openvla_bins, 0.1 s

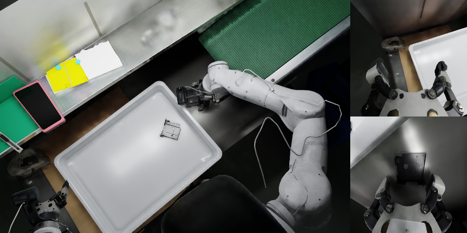R 98 -76 1347, -26 26 93, -14 -96 23, 101. L -423 240 1048, -29 -61 74, 93 -36 7, 120. Camera 1305, 0 -23 -97

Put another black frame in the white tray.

128 128 128 128 128 128 209 128 128 128 128 128 128 248
